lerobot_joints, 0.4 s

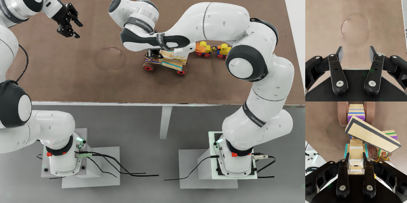R joints 8 22 49 -101 -28 86 -17, 368 -53 114, -7 -50 -86, 99 -13 0, 32. L joints -5 -24 0 -133 -25 105 104, 415 302 217, -5 -42 -91, -99 12 0, 57. Camera -275 -21 1153, 36 0 -93, 1 -100 0
{"right_j1.pos": 8.2, "right_j2.pos": 21.7, "right_j3.pos": 48.9, "right_j4.pos": -100.9, "right_j5.pos": -28.1, "right_j6.pos": 86.0, "right_j7.pos": -17.5, "right_grip.pos": 36, "left_j1.pos": -4.6, "left_j2.pos": -23.7, "left_j3.pos": 0.4, "left_j4.pos": -132.8, "left_j5.pos": -25.5, "left_j6.pos": 105.3, "left_j7.pos": 103.8, "left_grip.pos": 65}

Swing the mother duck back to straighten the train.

{"right_j1.pos": 8.4, "right_j2.pos": 24.0, "right_j3.pos": 48.0, "right_j4.pos": -97.5, "right_j5.pos": -24.4, "right_j6.pos": 84.2, "right_j7.pos": -8.6, "right_grip.pos": 0, "left_j1.pos": -3.4, "left_j2.pos": -24.6, "left_j3.pos": 3.9, "left_j4.pos": -129.6, "left_j5.pos": -23.2, "left_j6.pos": 100.2, "left_j7.pos": 105.6, "left_grip.pos": 65}
